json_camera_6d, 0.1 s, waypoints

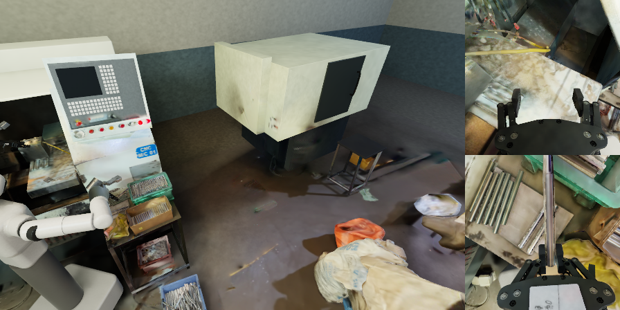R -819 306 1608, 7 48 88, 89 36 -27, 13. L -1362 -69 1503, 41 5 91, 86 30 -40, 68. Camera 1383, 0 -80 -60
{"right": {"position": [-0.819, 0.306, 1.608], "rotation": [0.447, -0.800, 0.400, 0.892, 0.363, -0.271], "gripper": 0.013}, "left": {"position": [-1.362, -0.069, 1.503], "rotation": [0.293, -0.953, -0.082, 0.865, 0.300, -0.403], "gripper": 0.068}}

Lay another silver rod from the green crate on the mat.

{"right": {"position": [-0.854, 0.334, 1.609], "rotation": [0.618, -0.721, 0.313, 0.775, 0.491, -0.398], "gripper": 0.000}, "left": {"position": [-1.362, -0.069, 1.503], "rotation": [0.292, -0.953, -0.085, 0.864, 0.301, -0.403], "gripper": 0.069}}
